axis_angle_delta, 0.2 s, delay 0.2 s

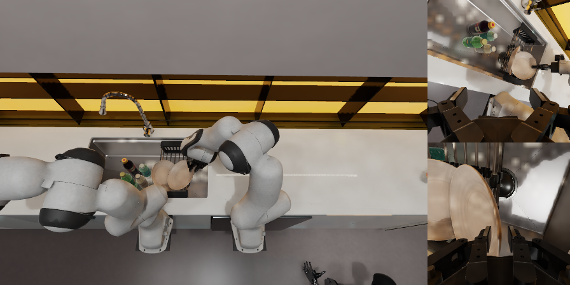R 295 59 10, -28 36 -89, 9 -92 -39, 25. L 119 637 346, 27 -56 -78, 35 -70 62, 85. Camera -176 -41 1195, 49 -2 -87, 0 -100 2

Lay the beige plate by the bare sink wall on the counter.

right position: 0.1 0.0 0.2; rotation: 0.47 -0.62 -0.63 0.2; gripper: 0.0
left position: 0.0 0.0 0.0; rotation: 0.94 0.03 -0.33 0.1
